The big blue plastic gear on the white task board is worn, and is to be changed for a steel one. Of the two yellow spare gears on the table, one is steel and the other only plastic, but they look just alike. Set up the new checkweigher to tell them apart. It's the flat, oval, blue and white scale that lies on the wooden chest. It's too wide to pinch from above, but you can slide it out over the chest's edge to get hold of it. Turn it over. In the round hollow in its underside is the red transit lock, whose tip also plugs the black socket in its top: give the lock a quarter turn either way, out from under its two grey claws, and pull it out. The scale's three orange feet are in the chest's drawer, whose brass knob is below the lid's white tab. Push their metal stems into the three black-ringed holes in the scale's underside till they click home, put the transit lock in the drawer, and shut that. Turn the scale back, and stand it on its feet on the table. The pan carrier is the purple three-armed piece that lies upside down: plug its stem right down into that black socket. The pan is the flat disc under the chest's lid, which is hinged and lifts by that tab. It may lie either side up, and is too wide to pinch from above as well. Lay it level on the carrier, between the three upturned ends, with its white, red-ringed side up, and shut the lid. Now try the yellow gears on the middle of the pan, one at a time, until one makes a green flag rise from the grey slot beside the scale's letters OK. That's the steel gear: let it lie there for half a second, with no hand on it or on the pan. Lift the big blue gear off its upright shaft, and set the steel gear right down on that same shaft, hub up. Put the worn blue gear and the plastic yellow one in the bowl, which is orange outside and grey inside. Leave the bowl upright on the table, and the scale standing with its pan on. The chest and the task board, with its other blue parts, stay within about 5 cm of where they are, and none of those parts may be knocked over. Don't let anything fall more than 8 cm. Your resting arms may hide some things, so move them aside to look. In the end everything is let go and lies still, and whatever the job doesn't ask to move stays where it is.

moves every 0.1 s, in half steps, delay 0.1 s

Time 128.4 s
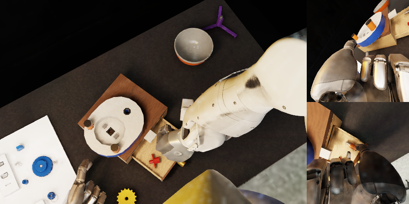C573 R515727287497590543581477554027e554598289 L456712267537499593496600502054e426655151

L502508501
L502506501498500499500
L500506503
L500506503498500499500
L503506502
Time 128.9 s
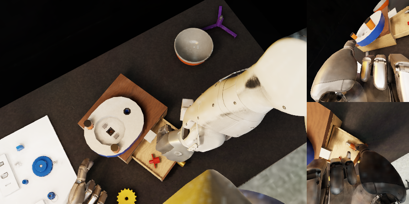C573 R515727287497590543581477554027e554598289 L456714268537500593498600501054e426657152

L503508502500498497500
L500508503
L500506503498500499500
L500506503
L500506503498500499500
